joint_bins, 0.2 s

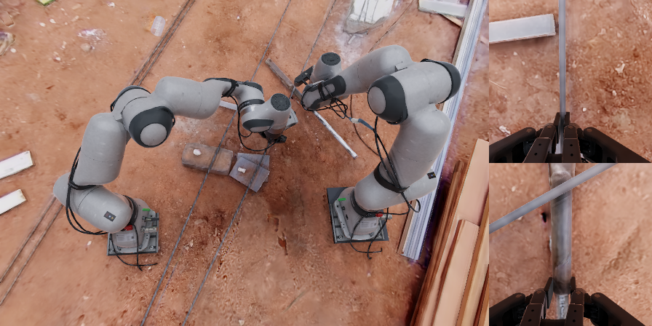R joints 13 23 3 -136 -3 158 -18, 482 -337 30, 0 0 -100, 57 -82 0, 27. L joints -34 48 -35 -95 34 131 -56, 299 -130 57, -1 1 -100, -46 -89 0, 9. Camera -167 15 1263, 29 -2 -96, -5 -100 0

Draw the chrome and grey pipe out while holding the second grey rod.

132 124 123 121 132 131 151 1 128 128 128 128 128 128 128 0
